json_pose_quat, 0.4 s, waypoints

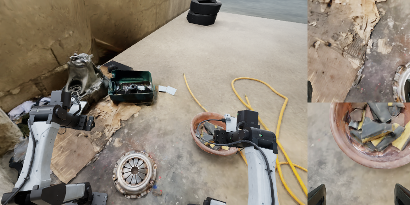R 267 -337 297, 47 1 -88, 3 -100 1, 75. L 270 351 304, 45 -1 -89, -2 -100 -1, 98. Camera -83 -19 882, 68 4 -73, 10 -99 3
{"right": {"position": [0.267, -0.337, 0.297], "rotation": [0.001, 0.971, 0.016, 0.240], "gripper": 0.075}, "left": {"position": [0.270, 0.351, 0.304], "rotation": [0.000, 0.973, -0.012, 0.232], "gripper": 0.098}}

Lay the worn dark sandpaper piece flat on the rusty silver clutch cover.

{"right": {"position": [0.178, -0.215, 0.222], "rotation": [0.003, 0.989, -0.018, 0.147], "gripper": 0.074}}
